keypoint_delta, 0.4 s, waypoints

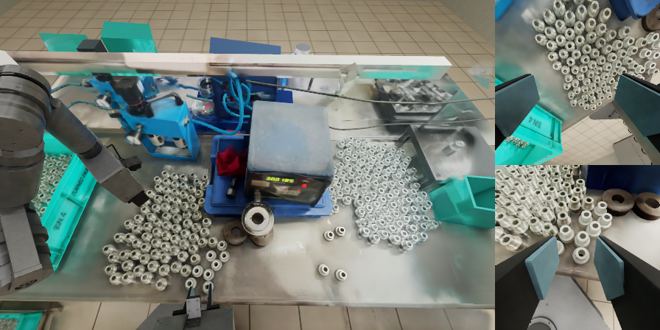R -103 571 -7, -8 73 68, 99 0 13, 36. L -275 450 211, 2 100 -2, 74 -3 -68, 82. Camera 642, 1 85 53, 100 -1 0

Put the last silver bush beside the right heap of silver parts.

R506520518495498501504498502 L500500500500500500500500500
